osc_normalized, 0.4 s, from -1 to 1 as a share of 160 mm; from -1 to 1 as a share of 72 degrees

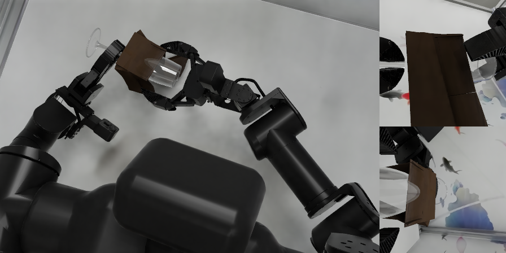R 356 181 208, 12 97 -20, 99 -13 0, 105. L 378 259 227, 78 -44 45, 47 -6 -88, 8. Camera 59 -5 1301, 17 5 -98, 27 -96 0

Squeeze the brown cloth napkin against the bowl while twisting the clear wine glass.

[0.005, -0.010, -0.005, 0.000, 0.000, 0.000, -0.90, 0.000, 0.000, 0.000, 0.000, 0.000, 0.000, 1.00]
